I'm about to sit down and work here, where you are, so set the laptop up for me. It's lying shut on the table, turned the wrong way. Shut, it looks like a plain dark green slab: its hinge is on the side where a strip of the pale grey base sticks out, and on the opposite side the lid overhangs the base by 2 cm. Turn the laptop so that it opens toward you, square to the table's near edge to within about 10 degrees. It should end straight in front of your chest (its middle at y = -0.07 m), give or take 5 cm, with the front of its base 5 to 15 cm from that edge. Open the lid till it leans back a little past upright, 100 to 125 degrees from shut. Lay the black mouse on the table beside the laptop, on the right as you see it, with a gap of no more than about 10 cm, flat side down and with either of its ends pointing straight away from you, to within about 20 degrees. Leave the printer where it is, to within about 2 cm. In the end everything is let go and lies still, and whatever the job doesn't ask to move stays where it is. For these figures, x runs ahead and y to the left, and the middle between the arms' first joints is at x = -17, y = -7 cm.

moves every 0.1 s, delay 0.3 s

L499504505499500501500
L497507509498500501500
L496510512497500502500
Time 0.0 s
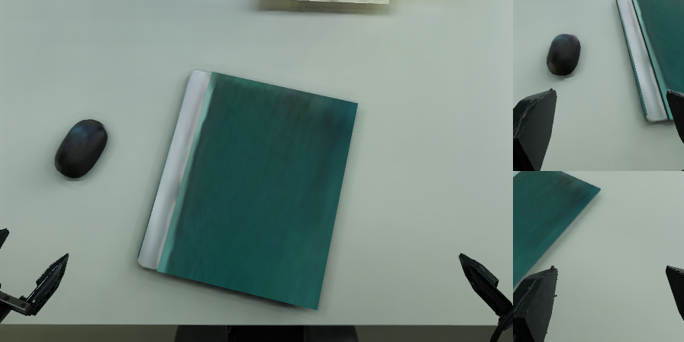C578 R567633256465560572592506539080e569627191 L429636256530560575594495467080e431633193

L495510513496500503500
L495511513496500503500e492492505
L495511513496500503500e492492505
L498510512497502501500
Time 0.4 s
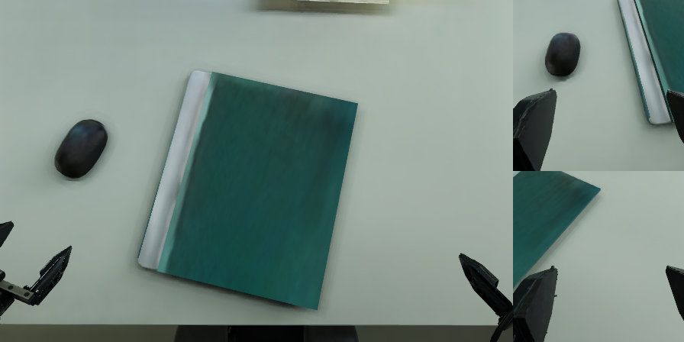C578 R567633256465560572592506539080e569627191 L429639259530562572594494466080e430633195

L497509512497501502500
L497509513497501502500
L497509513497501503500
L496510513497500503500
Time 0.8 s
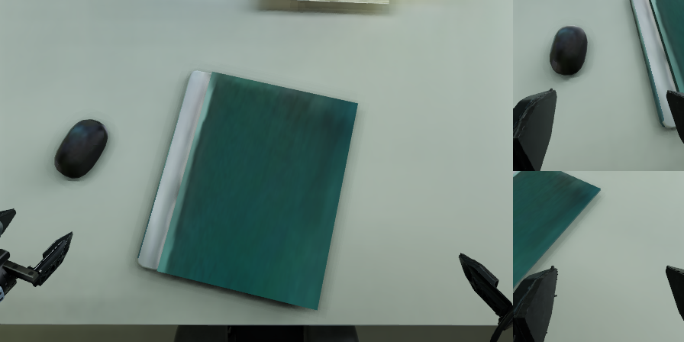C578 R567633256465560572592506539080e569627191 L427643263528566569594495467080e428631197

L494510513497500503500
L494509513497500503500
L494509513497500503500
L494508513497500504500
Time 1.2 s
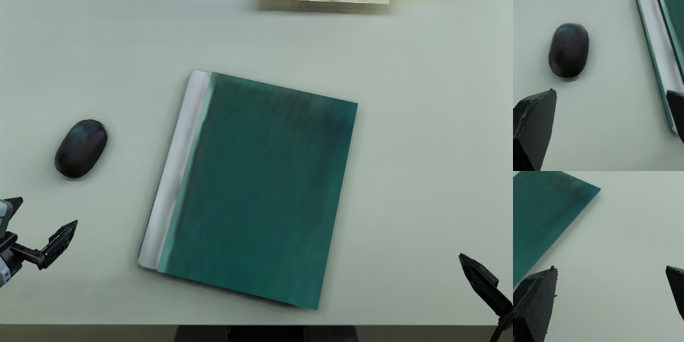C578 R567633256465560572592506539080e569627191 L427648268528570566594494466080e426630202

L494508513497500504500
L494508513497501504500
L494508514498501503500
L494508514498500503500
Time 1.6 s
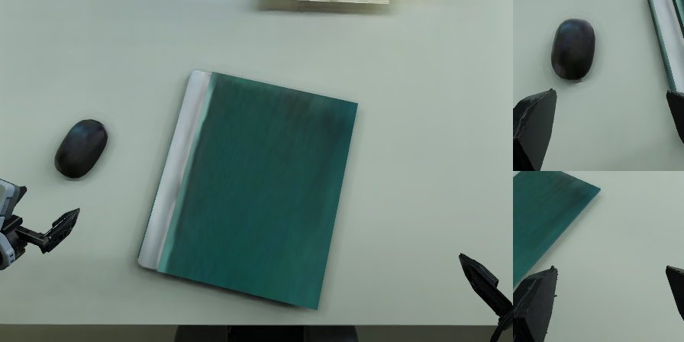C578 R567633256465560572592506539080e569627191 L425651272527573563594495466080e425630206

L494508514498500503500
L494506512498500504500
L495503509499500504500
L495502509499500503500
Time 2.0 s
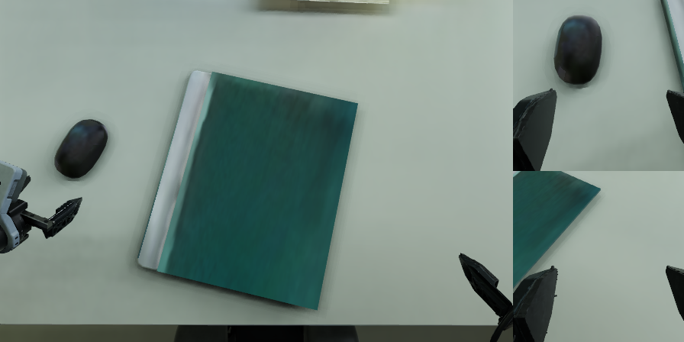C578 R567633256465560572592506539080e569627191 L424655276526576559594495466080e424629210

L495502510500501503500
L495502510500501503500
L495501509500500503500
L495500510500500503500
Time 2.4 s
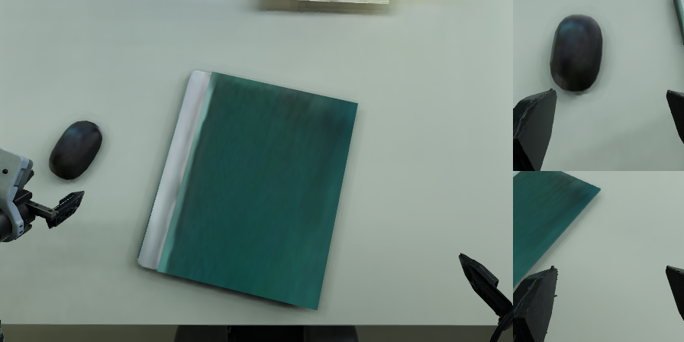C578 R567633256465560572592506539080e569627191 L424657279525578557594495465080e423629213

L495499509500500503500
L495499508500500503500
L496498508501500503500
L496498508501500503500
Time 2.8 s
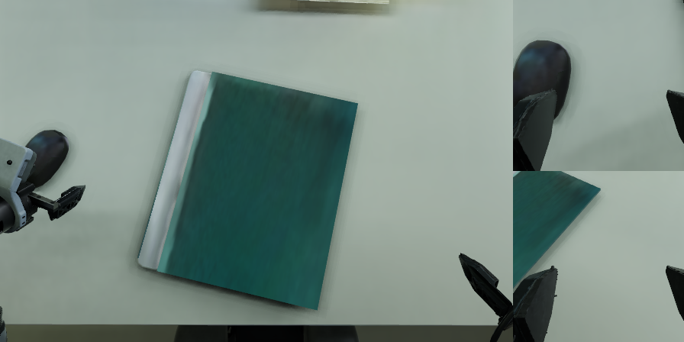C578 R567633256465560572592506539080e569627191 L423660281525580555594495465080e423629216

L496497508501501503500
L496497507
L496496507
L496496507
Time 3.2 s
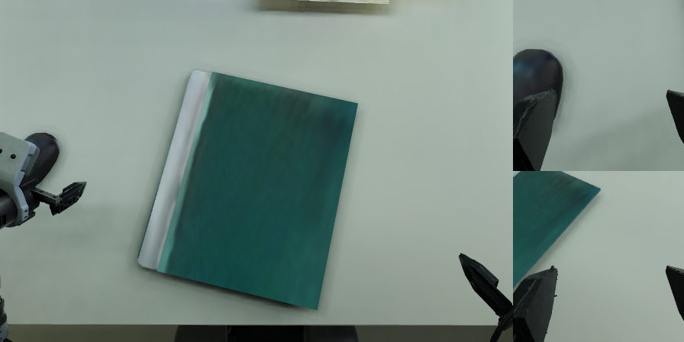C578 R567633256465560572592506539080e569627191 L423661283524581553594495465080e423628218

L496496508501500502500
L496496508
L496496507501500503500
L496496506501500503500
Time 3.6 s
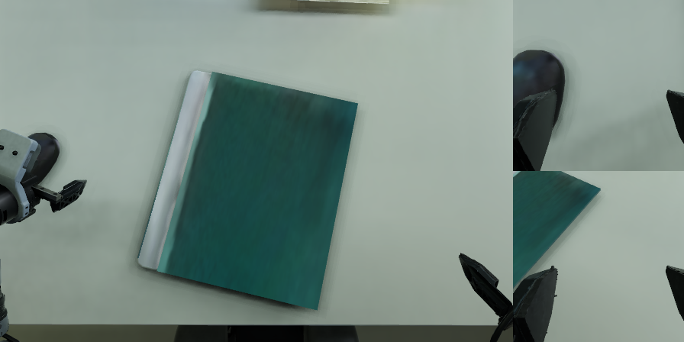C578 R567633256465560572592506539080e569627191 L422662284524582553594496465080e423628219

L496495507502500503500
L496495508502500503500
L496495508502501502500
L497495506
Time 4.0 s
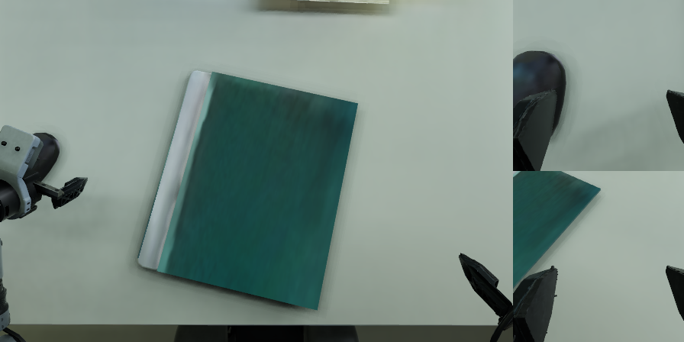C578 R567633256465560572592506539080e569627191 L422663285523583551594496465080e423628220

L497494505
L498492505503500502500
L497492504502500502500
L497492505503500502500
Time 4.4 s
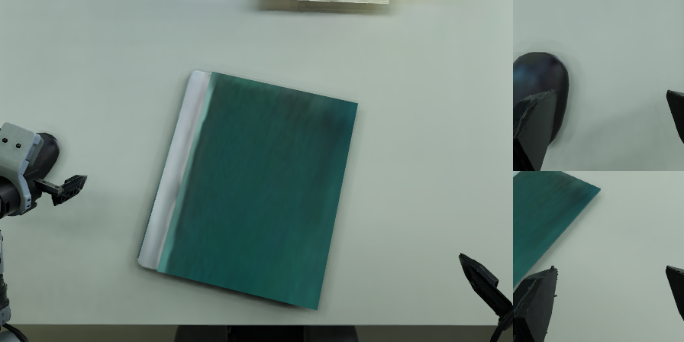C578 R567633256465560572592506539080e569627191 L422664286523583551593496465080e423628221

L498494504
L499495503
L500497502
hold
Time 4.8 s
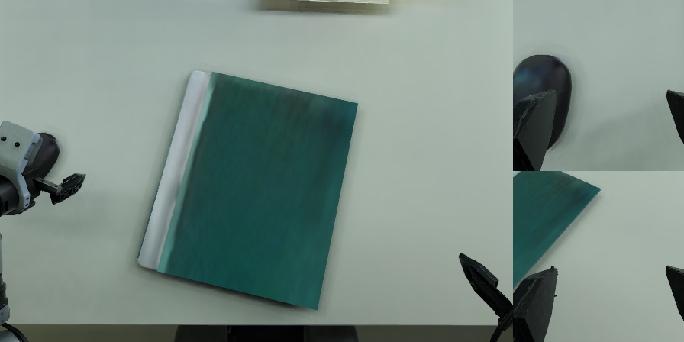C578 R567633256465560572592506539080e569627191 L421663286522583552594498465080e423628221

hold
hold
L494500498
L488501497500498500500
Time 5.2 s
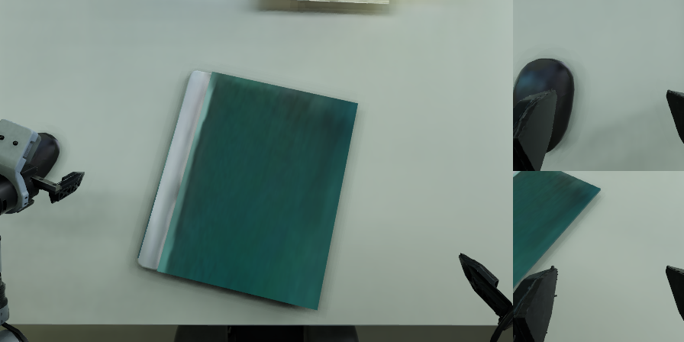C578 R567633256465560572592506539080e569627191 L421662287522582553593498464080e423627221

L484502495
L483502494499497500500
L484501494
L484501495500497500500
L484502495
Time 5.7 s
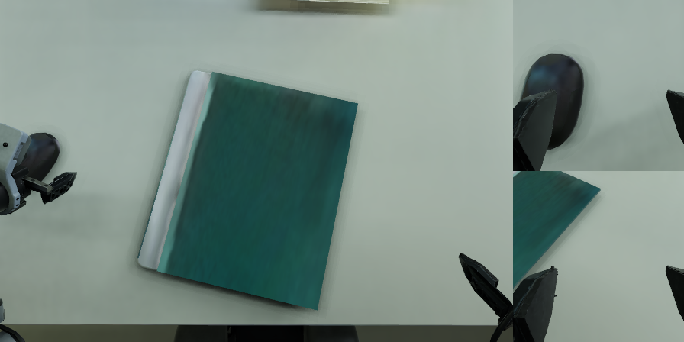C578 R567633256465560572592506539080e569627191 L417662286520582554594498467080e423627221

L485502494
L486502494499498500500
L487502495
L488502495500498500500
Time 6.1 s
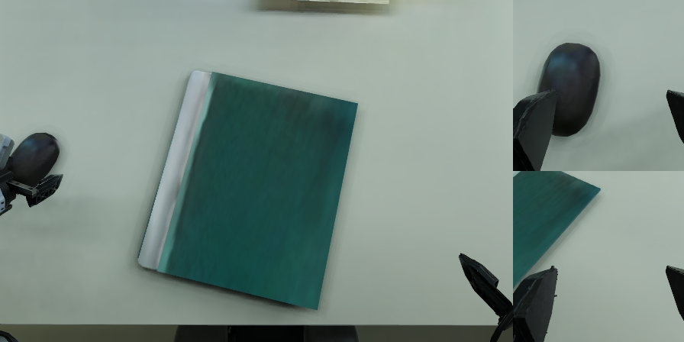C578 R567633256465560572592506539080e569627191 L412662285519581555595498469080e422626220

L491501496
L491500497
L492501496499499500500
L491501496
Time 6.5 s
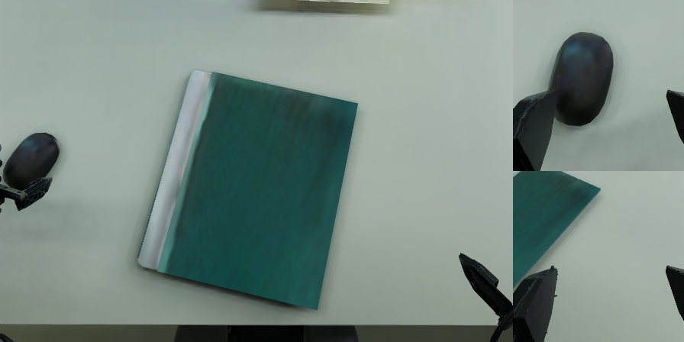C578 R567633256465560572592506539080e569627191 L408662284518581556596498471080e422625220

L493500497499499501500
L493500497
L494500498500499500500
L494500498
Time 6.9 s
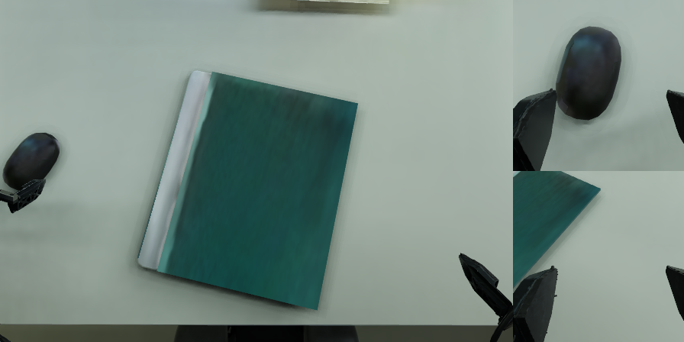C578 R567633256465560572592506539080e569627191 L405663283518581555596498472080e422625220

L495500498
L495500498
L495499498500499501500
L494499498
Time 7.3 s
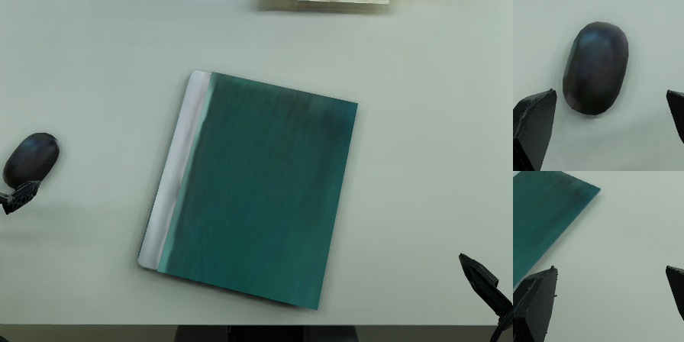C578 R567633256465560572592506539080e569627191 L404663282517581556596498473080e422625220

L495500498
L495501497
L495500498
L495500498499499500500
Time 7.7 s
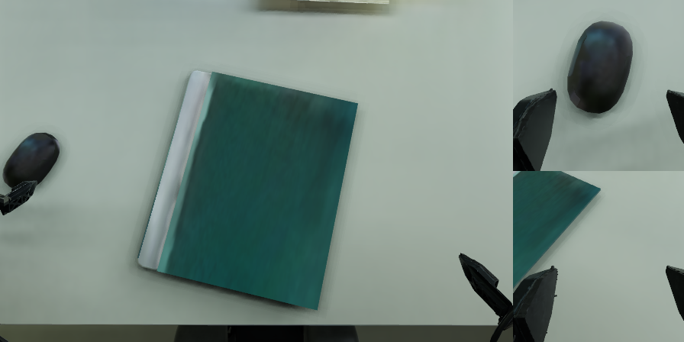C578 R567633256465560572592506539080e569627191 L402663282516581556597499474080e422624220

L495500498
L497501498
L498501498
L499501498
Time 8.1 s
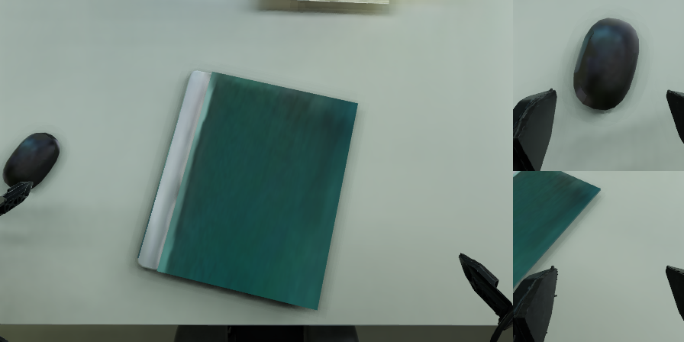C578 R567633256465560572592506539080e569627191 L401663282516581557597498475080e422624220

hold
hold
hold
hold
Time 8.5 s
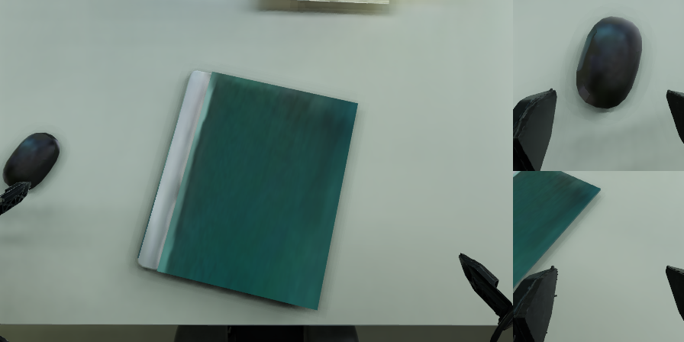C578 R567633256465560572592506539080e569627191 L400663282516581557597498475080e421624220

hold
L501505503
L503510507499502500500
L504512510
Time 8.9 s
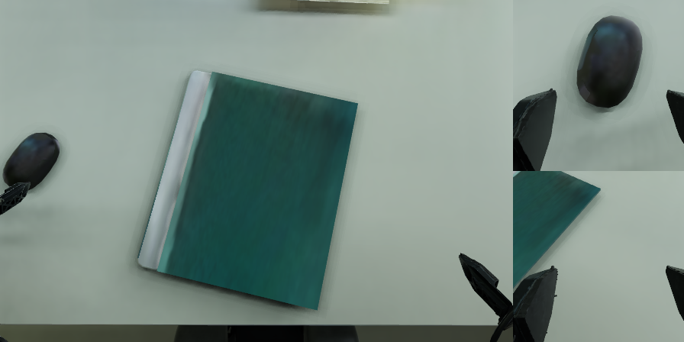C578 R567633256465560572592506539080e569627191 L400663281516581556597499475080e422624221

L504515508498502500500
L503514506498502500500
L503512506
L503512505
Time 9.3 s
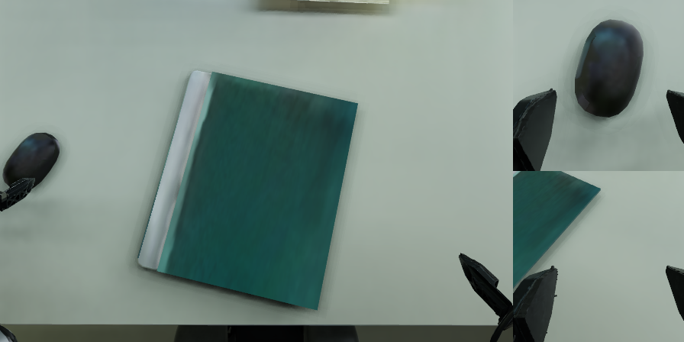C578 R567633256465560572592506539080e569627191 L401666285517582555596498473080e422624224

L504511506
L503509505
L504508505
L503508505
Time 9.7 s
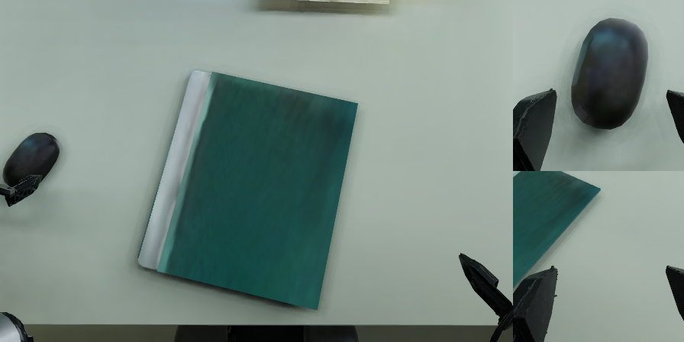C578 R567633256465560572592506539080e569627191 L402669286517582554596498472080e423625226

L504507505
L503506505
L504506505
L504505505
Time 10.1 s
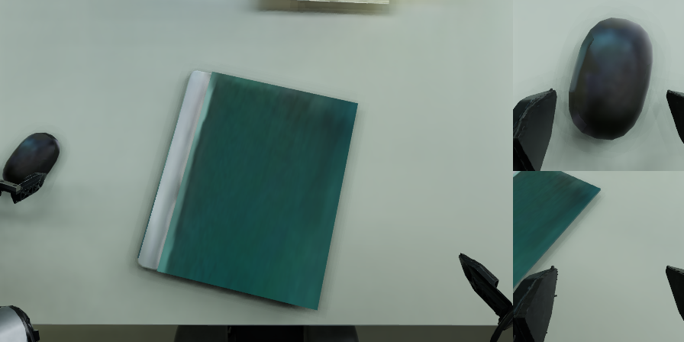C578 R567633256465560572592506539080e569627191 L402671287517582554596498472080e424626228

L504506504
L504505504
L504505504
L504505504
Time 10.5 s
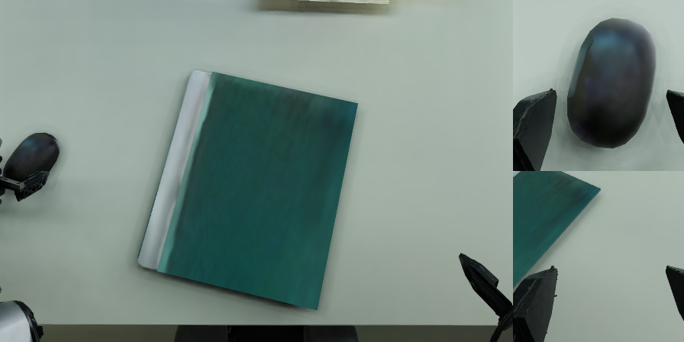C578 R567633256465560572592506539080e569627191 L402673288517582554596498472080e425626230

L504505505
L504505505
L504505505
L504505504
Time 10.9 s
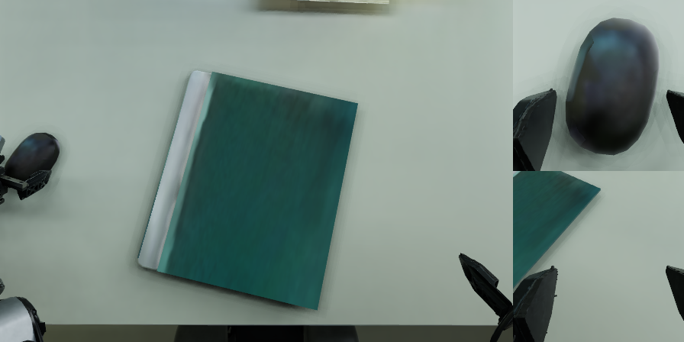C578 R567633256465560572592506539080e569627191 L403674289517582554596498472080e425626231

L504505504
L504504504
L504503504500501500494
L504502503500501500494
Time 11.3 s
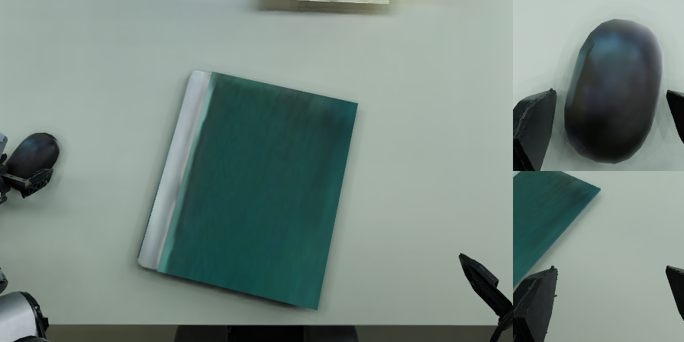C578 R567634256465560572592506539080e569627191 L403675290517582554596498472080e426626232

L504501503500501500488
L505501503501501500488
L504501503500501500488
L504501502500501500488
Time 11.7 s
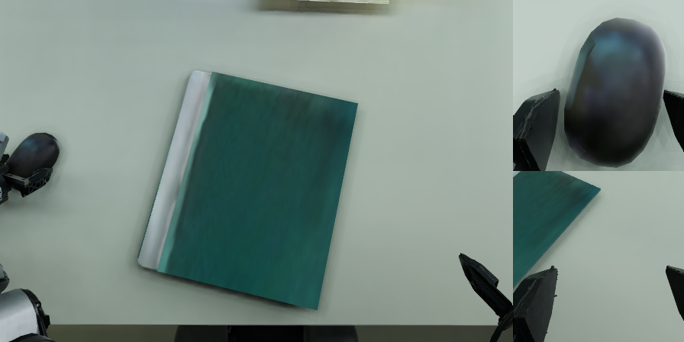C578 R567634256465560572592506539080e569627191 L403676290517583554596499472070e426627233

L502502500500500499494
L502501500500501499494
L501501500500500500494
L500501499500500500504
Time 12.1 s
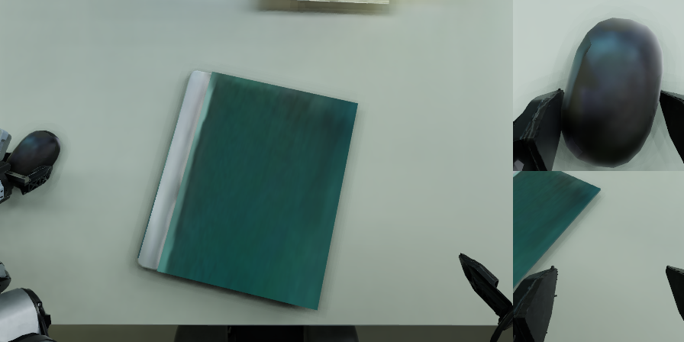C578 R567634256465560572592506539080e569627191 L403676291517582554596499472068e426627233

hold
hold
hold
L502486498500501500500
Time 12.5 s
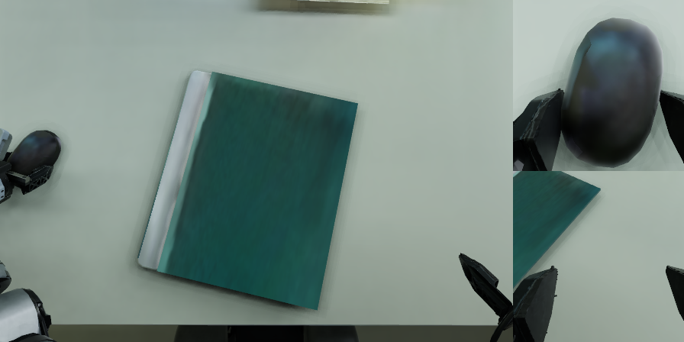C578 R567634256465560572592506539080e569627191 L403676291517582554596499471068e426627232

L504472497500503500500
L513459498500506500500
L520452503503509500500
L523467502503509499500
L521481502503508499500
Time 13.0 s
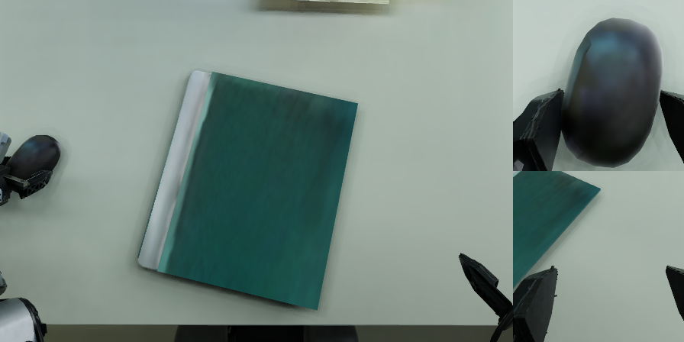C578 R567634256465560572592506539080e569627191 L406669288519584551594499467068e425626229

L517489502502506500500
L516491501502506500500
L516492501502506500500
L516493501502506500500
